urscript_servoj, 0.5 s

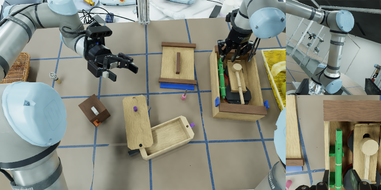R joints 80 -64 84 -102 -91 -3, 630 -350 152, -15 1 -99, -11 -99 1, 39. L joints -89 -132 -64 -176 45 158, 461 57 340, -68 -72 16, -57 65 50, 88. Camera 174 -3 817, 41 3 -91, -3 -100 -4
servoj([1.3998, -1.1177, 1.4601, -1.7869, -1.5903, -0.0609]) # right
rq_move(143) # right
servoj([-1.5595, -2.2995, -1.1205, -3.0796, 0.7879, 2.7623]) # left
rq_move(0) # left

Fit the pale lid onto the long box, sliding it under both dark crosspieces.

servoj([1.6685, -0.8819, 1.3169, -2.0259, -1.5766, 0.2230]) # right
rq_move(144) # right
